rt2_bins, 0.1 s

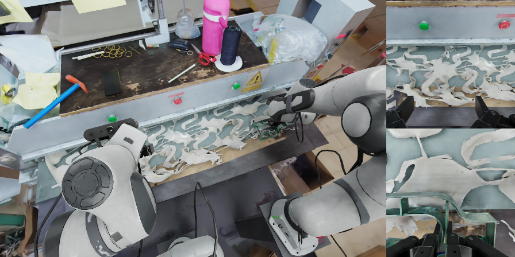R 421 -407 112, 1 0 -100, -2 -100 0, 11. L 351 301 447, 50 -1 -87, -1 -100 0, 88. Camera 79 181 1010, 46 -15 -88, -31 -95 0

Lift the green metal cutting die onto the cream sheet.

0 139 129 126 128 128 128 254 128 128 128 128 128 128 0
